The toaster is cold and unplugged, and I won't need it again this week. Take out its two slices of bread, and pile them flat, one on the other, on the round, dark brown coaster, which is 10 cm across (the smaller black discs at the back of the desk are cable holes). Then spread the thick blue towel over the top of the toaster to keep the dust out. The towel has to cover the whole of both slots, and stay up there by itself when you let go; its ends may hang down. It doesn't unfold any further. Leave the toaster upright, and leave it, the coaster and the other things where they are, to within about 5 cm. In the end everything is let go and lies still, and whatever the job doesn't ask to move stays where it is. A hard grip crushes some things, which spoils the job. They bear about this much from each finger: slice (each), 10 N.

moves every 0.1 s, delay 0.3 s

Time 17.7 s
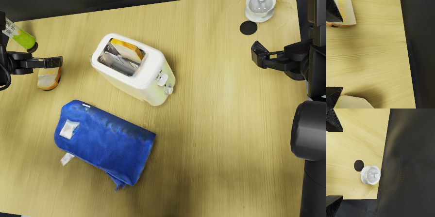C567 R539627336485560579598502518108e531615215 L380633350506586551597507477108e324552260

L520489503495503501500
L520488505496503501500
L527491500491504503500
L537489501490505503500
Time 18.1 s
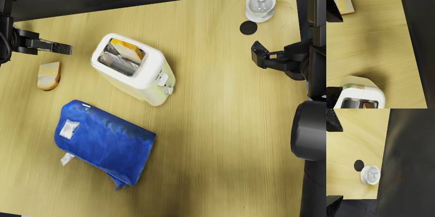C567 R539627336485560579598502518108e531615215 L393625351507591541595507469108e333551275

L521493503495503502500
L520494503495503503500
L527493500491504503500
L537490500491505503500
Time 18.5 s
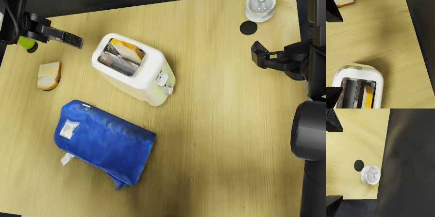C567 R539627336485560579598502518108e531615215 L405623351506596528593505463108e346548286

L520493503495503503500
L520494502495503503500
L527494500492503503500
L534492500491505503500
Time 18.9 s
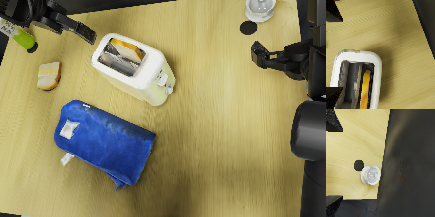C567 R539627336485560579598502518108e531615215 L416620350504598517590504457108e358545294

L519494503495503502500
L516496503497501502500
L517498501497501501500
L518498500498502501500
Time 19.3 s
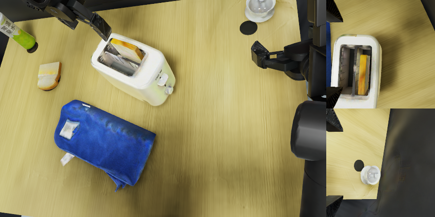C567 R539627336485560579598502518108e531615215 L427618349502600506588501452108e373543299

L513498501498501501500
L511498501e521492501
L510498501499501501500e518491501
L503497503
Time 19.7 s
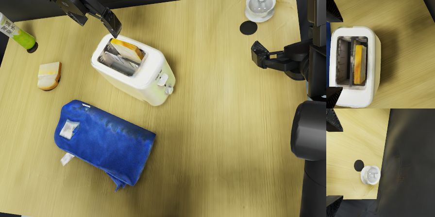C567 R539627336485560579598502518108e531615215 L433618349500600501587500451108e383541301

L503499501
L505499501
L507499501
L507500500
